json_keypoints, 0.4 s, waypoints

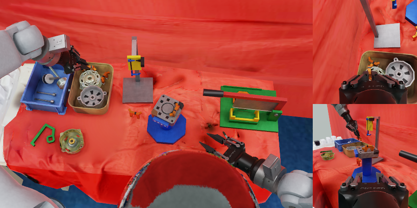R 374 -81 127, 54 77 -33, 82 -57 0, 35. L 596 332 119, 36 -36 -86, -93 -23 -29, 8. Camera -33 21 1107, 46 5 -89, 12 -99 0
{"right": {"points": [308.8, -173.9, 166.6, 351.1, -65.5, 126.6, 396.1, -96.9, 126.7]}, "left": {"points": [552.2, 375.1, 222.2, 582.8, 328.9, 114.8, 608.4, 335.3, 122.9]}}

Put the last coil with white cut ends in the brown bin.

{"right": {"points": [308.7, -173.9, 166.6, 351.5, -65.7, 126.7, 395.8, -96.7, 126.8]}, "left": {"points": [551.6, 374.0, 219.0, 585.3, 328.8, 112.6, 603.8, 333.3, 118.4]}}
